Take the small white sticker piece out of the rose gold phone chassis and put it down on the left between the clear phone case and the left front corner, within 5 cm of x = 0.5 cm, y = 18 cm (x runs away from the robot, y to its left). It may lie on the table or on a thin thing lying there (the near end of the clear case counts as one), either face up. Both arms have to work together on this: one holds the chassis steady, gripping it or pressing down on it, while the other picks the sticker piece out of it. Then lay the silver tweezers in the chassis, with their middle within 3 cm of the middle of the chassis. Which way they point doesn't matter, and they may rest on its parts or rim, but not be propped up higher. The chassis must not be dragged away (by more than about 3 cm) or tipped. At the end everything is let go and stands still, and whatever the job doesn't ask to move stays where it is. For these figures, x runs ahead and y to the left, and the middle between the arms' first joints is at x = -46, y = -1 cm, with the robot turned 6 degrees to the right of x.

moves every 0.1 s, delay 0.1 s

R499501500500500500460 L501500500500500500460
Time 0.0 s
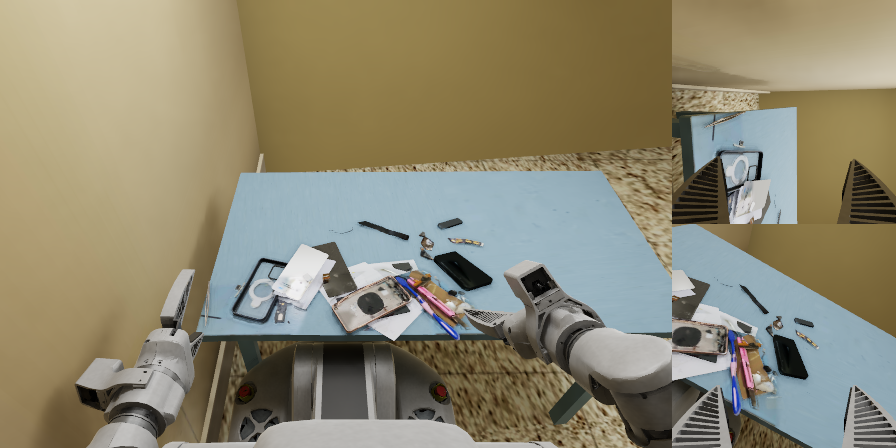C546 R573654359499563577586461533119e632616245 L443656354498535594499406535119e459624192

R498501501500500500460 L502501500500500500460
R498502502500500500460 L503501501500500500460e480497497
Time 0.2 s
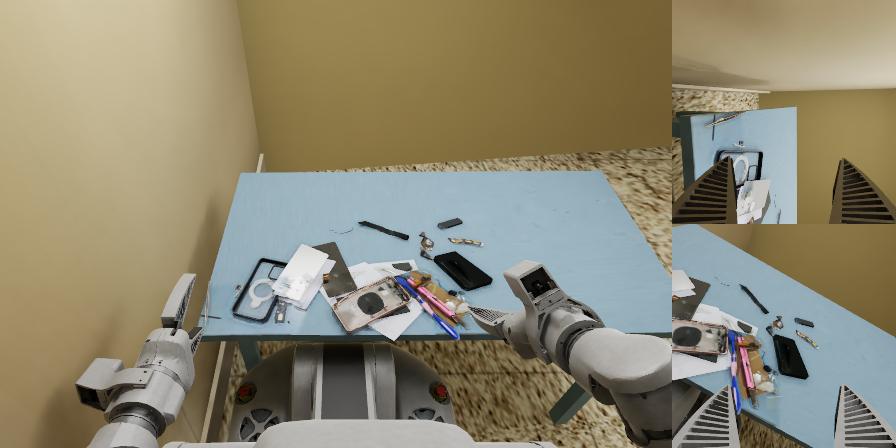C546 R573654359499563577586461533075e632616246 L444656354498535594499406535074e458624192

R498502502500500500460e505485497 L503502501500500500460e473496496
R499502502500500500460e505482496 L503503500500500501460
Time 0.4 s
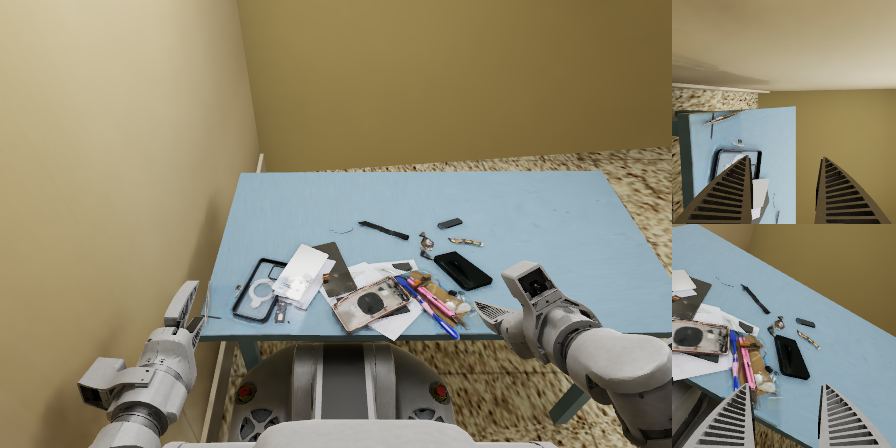C546 R573653360499562578586460532043e632614246 L444656355498534594498406534042e455623192

R496506498499500500460 L503503499500500500479
R498503499499500500472 L501502499500500500495e480497499
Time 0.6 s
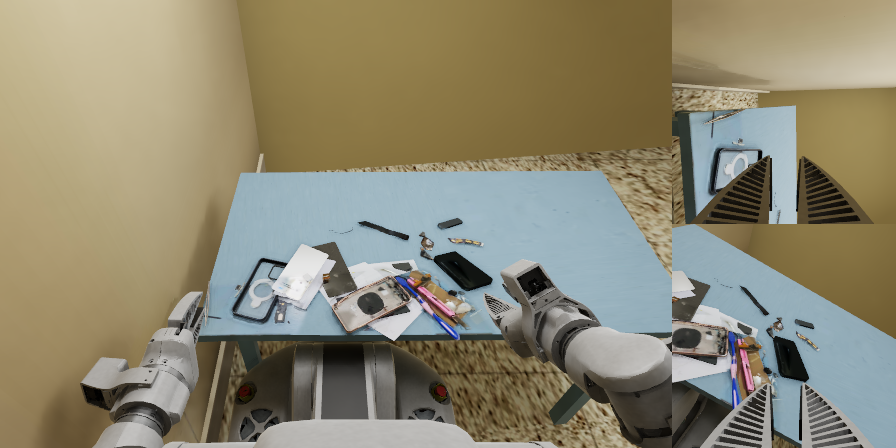C546 R572655359499563578586461533008e633612245 L445656355498534594499406534022e451623191

R499501500500500500491 Le480498499
hold
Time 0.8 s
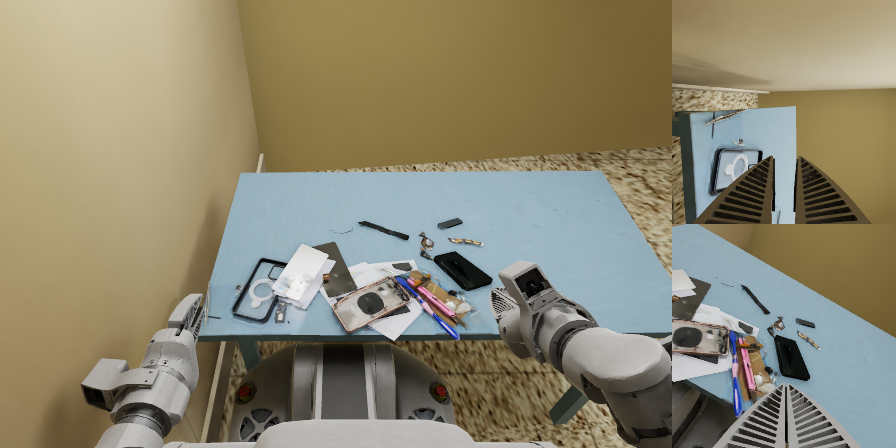C546 R572655360499563578586461533000e633611245 L445656355498534594499406534020e449622191

hold
hold
